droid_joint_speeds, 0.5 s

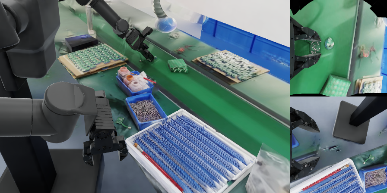R joints -106 -99 123 -120 -7 2 70, 295 -352 150, -8 30 -95, 96 27 0, 79. L joints -51 78 -91 -83 122 -3 33, 423 631 15, 45 42 -79, 68 -73 0, 42. Camera 415 -842 736, -1 82 -58, 100 2 1

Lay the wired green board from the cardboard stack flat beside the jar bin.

[0.00, 0.00, 0.00, 0.00, 0.00, 0.00, 0.00, 0.26, -0.11, 0.20, 0.08, -0.23, 0.00, 0.14, 0.12, 1.00]
